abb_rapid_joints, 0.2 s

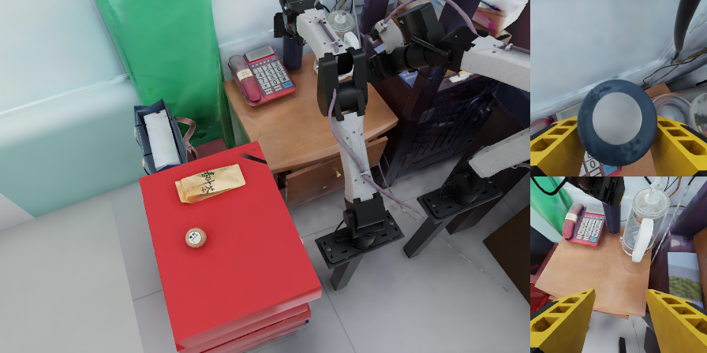R joints 17 72 59 -32 3 2, 347 -49 215, 69 17 -70, 24 -97 0, 63. L joints -6 139 132 -41 12 12, 623 53 164, 64 -27 -71, -39 -92 1, 63. Camera -241 468 916, 48 -16 -86, -38 -92 -4
T_ROB_R: MoveAbsJ [17.4,72.1,58.9,-31.8,3.0,2.3], vmax, fine, tool0;
T_ROB_R: g_MoveTo 63.2;
T_ROB_L: MoveAbsJ [-5.7,138.6,132.3,-40.9,12.2,11.9], vmax, fine, tool0;
T_ROB_L: g_MoveTo 63.0;

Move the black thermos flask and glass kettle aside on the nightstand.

T_ROB_R: MoveAbsJ [17.3,72.2,59.0,-31.7,3.2,2.4], vmax, fine, tool0;
T_ROB_R: g_MoveTo 63.8;
T_ROB_L: MoveAbsJ [-6.4,140.2,131.3,-39.5,12.6,12.7], vmax, fine, tool0;
T_ROB_L: g_MoveTo 57.2;
